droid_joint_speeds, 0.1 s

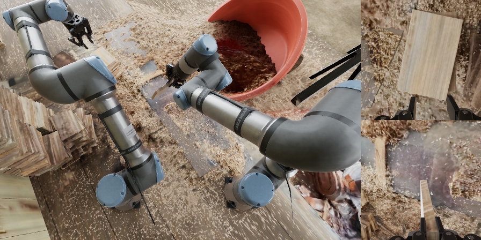R joints -50 -96 -113 -37 107 91, 483 59 207, 11 47 -88, -72 -57 -39, 15. L joints -60 -141 -36 -98 83 153, 770 523 185, -2 -15 -99, -84 53 -6, 44. Camera -43 -2 949, 41 1 -91, 0 -100 -2

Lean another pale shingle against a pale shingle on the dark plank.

[-0.01, 0.35, -0.35, -0.30, -0.09, 0.10, 1.00, 0.00, 0.00, 0.00, 0.00, 0.00, 0.00, 0.51]
